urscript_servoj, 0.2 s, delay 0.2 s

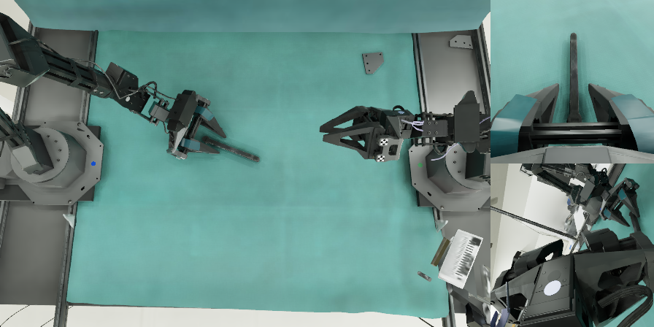R joints -11 -25 71 -18 -48 61, 23 -129 219, -1 100 -4, 66 -2 -75, 32. L joints 29 16 54 62 -49 -21, 55 93 24, -31 -80 -51, -94 35 2, 38. Camera -159 24 784, 21 0 -98, 1 -100 0
servoj([-0.1931, -0.4335, 1.2464, -0.3090, -0.8393, 1.0706]) # right
rq_move(129) # right
servoj([0.5091, 0.2831, 0.9484, 1.0846, -0.8518, -0.3600]) # left
rq_move(109) # left

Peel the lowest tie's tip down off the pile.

servoj([-0.1932, -0.4358, 1.2457, -0.3154, -0.8445, 1.0760]) # right
rq_move(133) # right
servoj([0.5034, 0.3142, 0.9388, 1.0609, -0.8641, -0.3299]) # left
